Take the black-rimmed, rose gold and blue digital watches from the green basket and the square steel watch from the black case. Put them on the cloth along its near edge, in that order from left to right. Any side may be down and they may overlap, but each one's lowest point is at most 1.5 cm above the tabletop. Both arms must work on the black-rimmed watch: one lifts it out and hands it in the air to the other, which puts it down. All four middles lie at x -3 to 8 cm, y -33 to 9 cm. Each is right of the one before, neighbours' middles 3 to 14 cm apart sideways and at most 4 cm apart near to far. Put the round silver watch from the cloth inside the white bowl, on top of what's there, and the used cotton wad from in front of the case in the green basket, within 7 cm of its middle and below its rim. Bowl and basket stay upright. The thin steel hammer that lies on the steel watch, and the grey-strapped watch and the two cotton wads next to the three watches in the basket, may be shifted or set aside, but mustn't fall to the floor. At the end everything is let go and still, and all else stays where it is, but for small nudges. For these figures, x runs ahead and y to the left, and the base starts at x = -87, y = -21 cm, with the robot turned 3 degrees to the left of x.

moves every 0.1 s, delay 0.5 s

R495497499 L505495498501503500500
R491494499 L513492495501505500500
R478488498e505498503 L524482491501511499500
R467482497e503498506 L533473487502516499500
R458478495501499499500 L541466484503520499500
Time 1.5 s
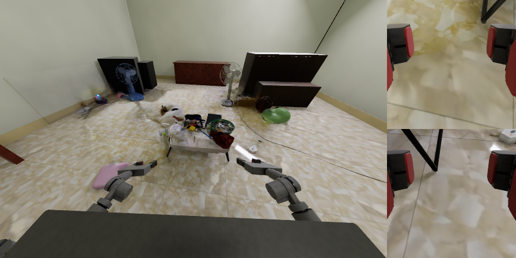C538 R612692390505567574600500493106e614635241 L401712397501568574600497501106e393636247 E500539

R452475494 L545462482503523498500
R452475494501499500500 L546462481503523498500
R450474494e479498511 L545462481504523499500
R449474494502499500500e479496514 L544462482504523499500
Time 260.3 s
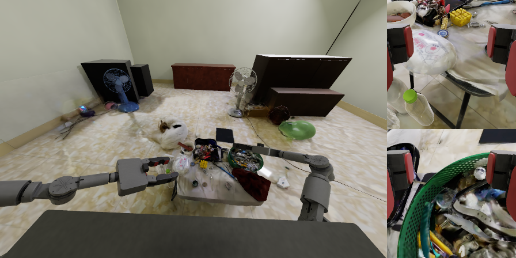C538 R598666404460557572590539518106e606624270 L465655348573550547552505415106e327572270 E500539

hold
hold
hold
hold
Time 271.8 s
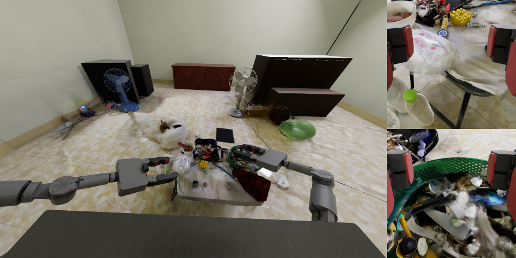C538 R597670399447544573583508555106e613626265 L465655348573550547552505415106e327572270 E500539

R491495504486515506500
R492499503490511504500
R493504502493507503500
R497507502497504502500
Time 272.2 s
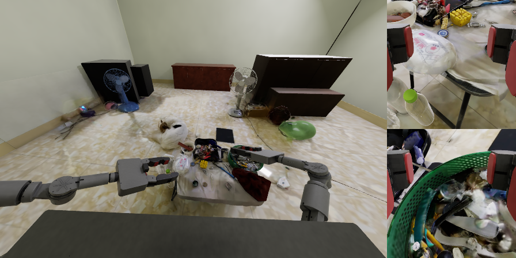C538 R593669400458554572591527533106e603627265 L465655348573550547552505415106e327572270 E500539

R499510501
R500505501
hold
hold
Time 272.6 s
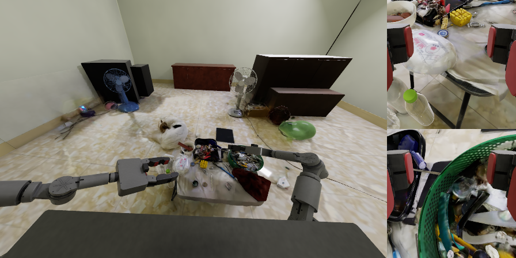C538 R589669401465564569592538512106e596625270 L465655348573550547552505415106e327572270 E500539

hold
hold
R500501500
R500503500
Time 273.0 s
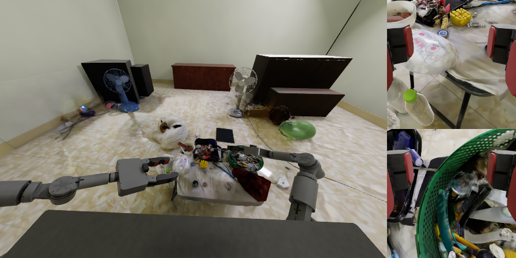C538 R589672401466565568592539509106e595625269 L465655348573550547552505415106e327572270 E500539

R501503500
R500503500
R500504500
R500503500
R500503500
R500503500
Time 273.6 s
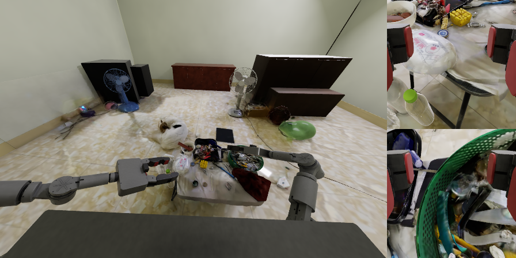C538 R589672402466564569592539509106e595625269 L465655348573550547552505415106e327572270 E500539

R500503500
R500500500
R500500500
hold
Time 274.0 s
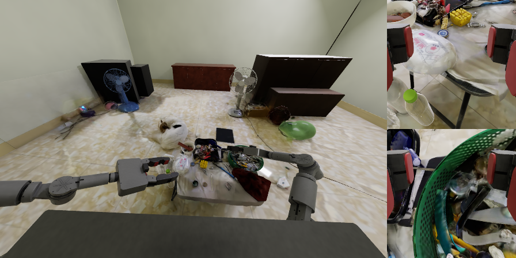C538 R589673402466564569592539509106e595625269 L465655348573550547552505415106e327572270 E500539

R500499500
R500498499
hold
hold
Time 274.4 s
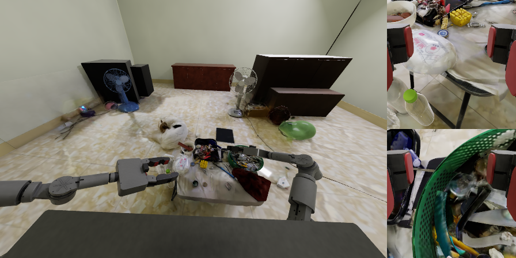C538 R589673402466564569592539509106e595625269 L465655348573550547552505415106e327572270 E500539

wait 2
R500501502
R499501504
R497500507501500500500
R496500508502501500500
R495500507503501500500
R492500506503501500500
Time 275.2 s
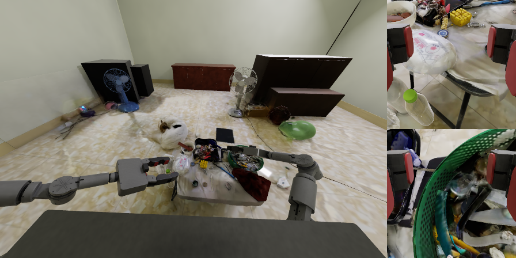C538 R588673402466564569592539509106e594625269 L465655348573550547552505415106e327572270 E500539

R491500504
R489500501502501501500
R489500499
R490500498502501500500
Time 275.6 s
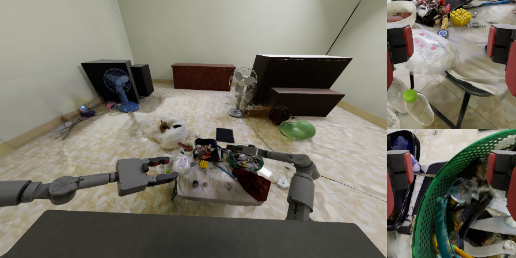C538 R588673405467562571592539509106e593625269 L465655348573550547552505415106e327572270 E500539

R490500497
R490500496
R492500497
R494500498501500501500
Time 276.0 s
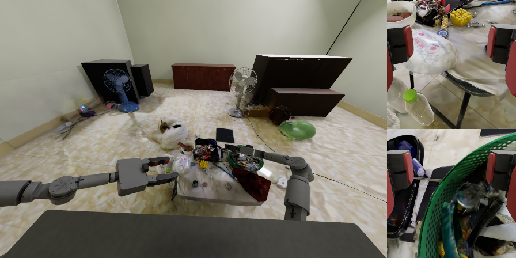C538 R585673407468560574592539509106e590626266 L465655348573550547552505415106e327572270 E500539

R497500499
hold
R500495499
R500490499
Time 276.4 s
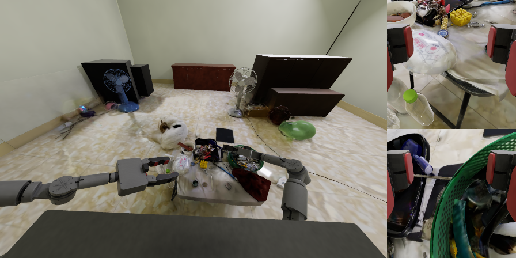C538 R580673406468558575592539509106e586627263 L465655348573550547552505415106e327572270 E500539

R503483498
R505478496
R513482491499498499500
R519490486499496499500e521502504
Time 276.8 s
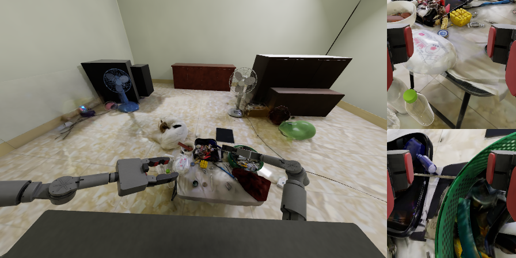C538 R579673405468558575591539509106e586627262 L465655348573550547552505415106e327572270 E500539

R515494488499497500500e518502501
R511495492
R505497496
R501498499
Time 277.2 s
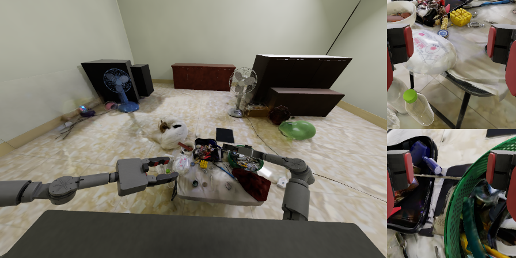C538 R579668403467559574591540509106e586627263 L465655348573550547552505415106e327572270 E500539

hold
hold
hold
hold
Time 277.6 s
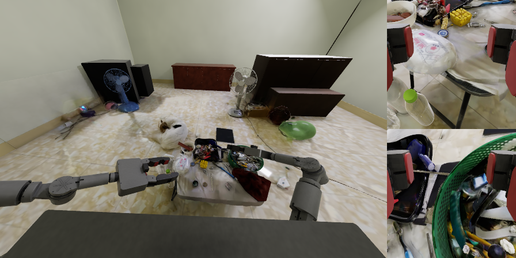C538 R586665399465560572591540511106e592627264 L465655348573550547552505415106e327572270 E500539

hold
R497502497500499499500
R494505493499499499500
R492509490498499500500
R489512490497499500500
R493513493
R497511497
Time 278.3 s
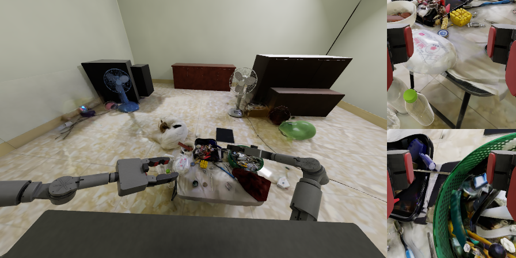C538 R586666398465560572591540511106e592627264 L465655348573550547552505415106e327572270 E500539

R499510499
R500509500
R503505500
R505501500
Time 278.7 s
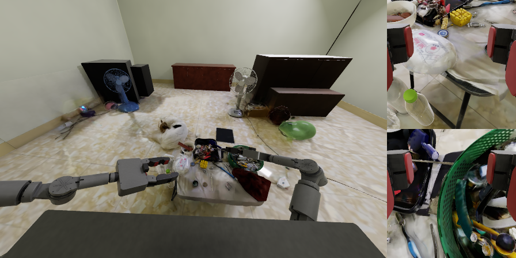C538 R582669395464562570591540512106e591628262 L465655348573550547552505415106e327572270 E500539

R510500500499502500500
R513500500499503500500
R514501500499503500500
R514501501499503500500
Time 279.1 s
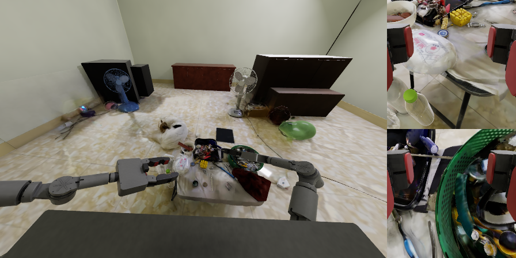C538 R581672395464562570591539512106e590628260 L465655348573550547552505415106e327572270 E500539

R514501501
R514500501499503500500
R514500502498503500500e498497506
R514501502498503500500e499496507
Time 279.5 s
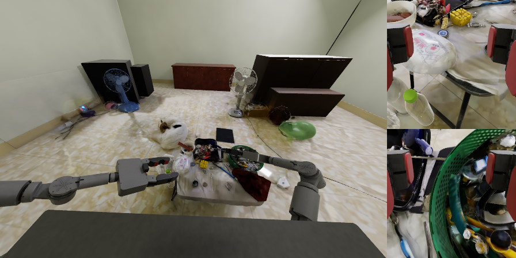C538 R585672395466562571591539510106e591628261 L465655348573550547552505415106e327572270 E500539

R511501501
R508500501
R504500501
hold
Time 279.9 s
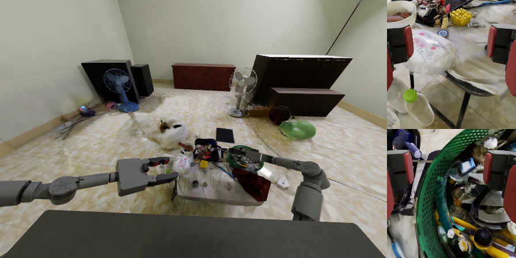C538 R591673395468563571592539506106e593628261 L465655348573550547552505415106e327572270 E500539

R501495499
R501489499
R492485503501501500500
R484483507502502500500
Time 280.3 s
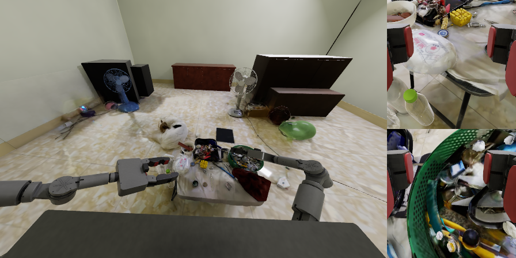C538 R595673396470564571592539504106e593627263 L465655348573550547552505415106e327572270 E500539

R475487511503502500500
R469494512504501500500
R476496510503501500500
R484498506502501500500
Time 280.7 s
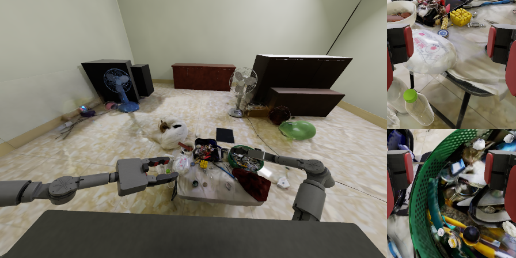C538 R595671395470564571592540503106e593627264 L465655348573550547552505415106e327572270 E500539

R493498503
hold
hold
hold
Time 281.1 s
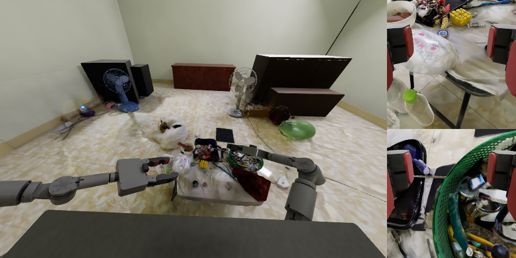C538 R585666400472561574592539502106e586627263 L465655348573550547552505415106e327572270 E500539

hold
R496503502
R492506504
R491509505
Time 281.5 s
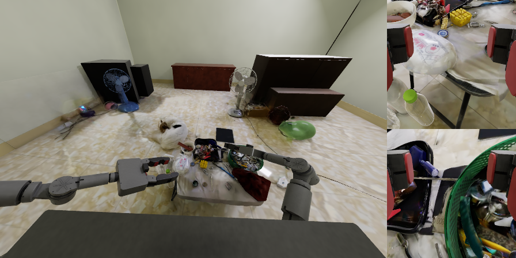C538 R582665401472559575592539503106e583627261 L465655348573550547552505415106e327572270 E500539

R489512505e503502496
R493512503e507504495
R496511501
R500510501
R500509500
R500505500
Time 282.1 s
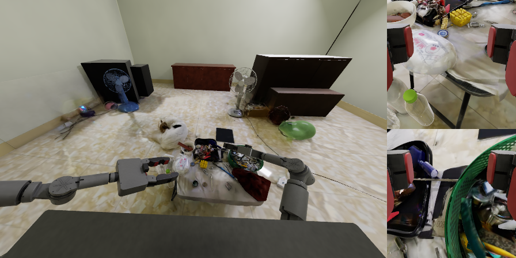C538 R580668403473559576592539502106e582627261 L465655348573550547552505415106e327572270 E500539

hold
R500499499500499501500
R501500498500498501500
R503500496500495500500e518503501
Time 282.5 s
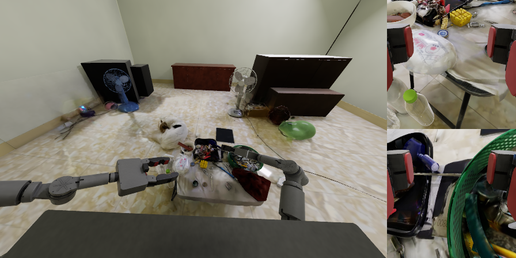C538 R577673404473559576592539503106e583628259 L465655348573550547552505415106e327572270 E500539

R504499494501493500500e523503503
R505499494501492500500
R505499493501491500500
R506499493501491501500
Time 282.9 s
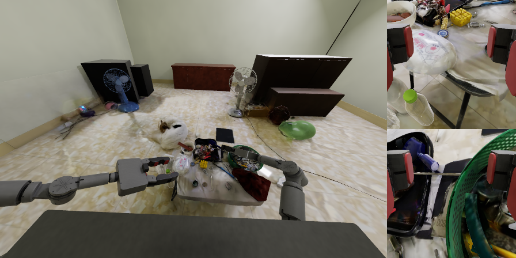C538 R577673404471559576592539504106e585628259 L465655348573550547552505415106e327572270 E500539

R507500493501491501500
R506499494501492501500
R506499494501493501500
R505499495500495500500
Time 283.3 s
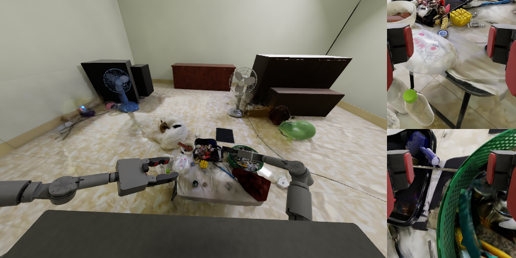C538 R579673402464558573591539514106e592629260 L465655348573550547552505415106e327572270 E500539

R503499497500496500500
R502499499
hold
R500494499
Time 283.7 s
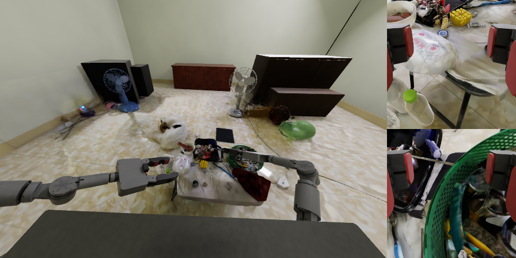C538 R581673399455557569588539526106e601628263 L465655348573550547552505415106e327572270 E500539

R500489499
R504485500502499499500
R508483500505497497500
R514491501510493494500
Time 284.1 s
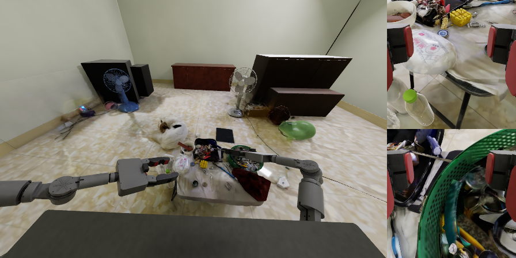C538 R582673398452556567587539530106e605627265 L465655348573550547552505415106e327572270 E500539

R519501501515491492500
R523505501517490492500
R524506501517489491500
R522503503515491492500e515496502
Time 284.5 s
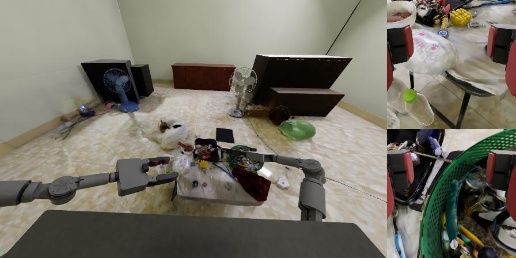C538 R584671397452557567587538531106e606627265 L465655348573550547552505415106e327572270 E500539

R519502502513493493500
R513501501508495496500
R508499501505497498500
R505498501503499499500
